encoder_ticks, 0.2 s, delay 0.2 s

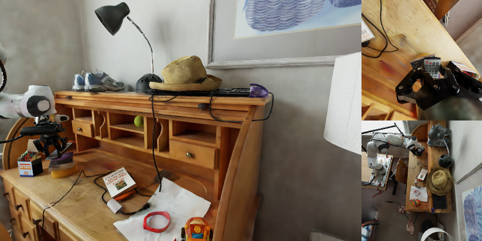R joints 20 24 14 -119 -11 146 -8, 500 343 115, 6 4 -100, -76 65 -2, 49. Camera 238 -663 464, 77 61 -20, 62 -79 0
2280,2324,2205,696,1920,3714,1959,49

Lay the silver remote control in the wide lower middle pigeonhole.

2271,2313,2213,682,1930,3717,1954,9
